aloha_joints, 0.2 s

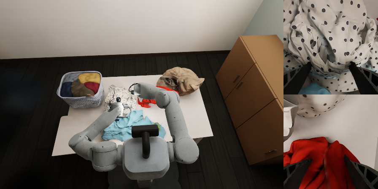R joints -168 99 117 -57 84 29 18, 596 -2 86, 42 -1 -91, 90 -6 42, 62. L joints 60 -45 -41 -109 -102 36 67, 486 172 94, 56 0 -83, 1 -100 0, 70. Camera -197 24 1309, 54 -3 -84, -5 -100 0
[1.042, -0.785, -0.718, -1.902, -1.780, 0.633, 1.171, 0.86, -2.941, 1.728, 2.051, -1.002, 1.472, 0.512, 0.306, 0.76]

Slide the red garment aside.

[1.030, -0.807, -0.706, -1.855, -1.741, 0.634, 1.128, 0.85, -2.960, 1.721, 2.037, -1.000, 1.472, 0.521, 0.291, 0.75]
